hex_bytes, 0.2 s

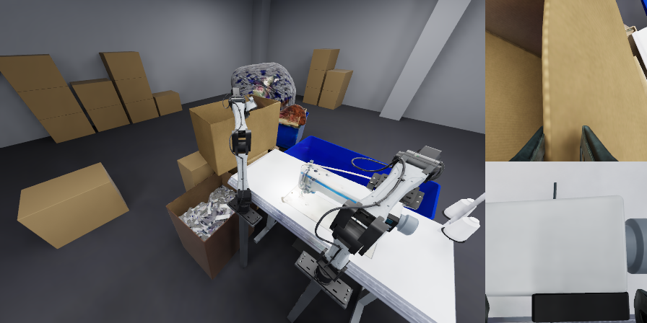R 556 479 426, 35 87 35, 71 0 -71, 98. L 23 409 1086, 35 57 74, 49 56 -66, 24. Camera 792, 0 60 80, 100 0 0

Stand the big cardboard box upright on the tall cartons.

8008008008008008000008058037FE802809807D40
